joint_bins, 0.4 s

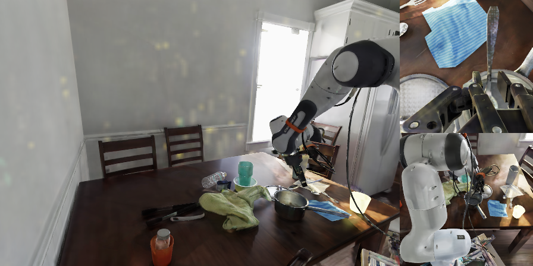R joints -22 21 -21 -121 -23 130 -49, 427 334 157, 24 -40 -88, -91 -42 -5, 27. Camera -560 196 592, 76 60 -23, 62 -78 2

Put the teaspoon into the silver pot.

141 122 134 120 113 123 127 0
